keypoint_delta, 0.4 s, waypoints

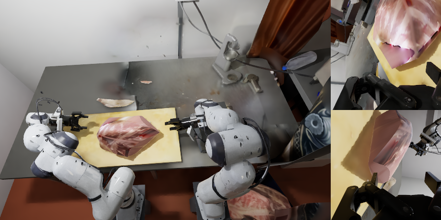R -14 1066 502, -94 34 -1, -34 -94 -1, 87. L -579 1087 550, 90 42 11, -30 78 -54, 88. Camera 1253, -2 86 51, 100 3 0

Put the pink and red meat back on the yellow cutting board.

done
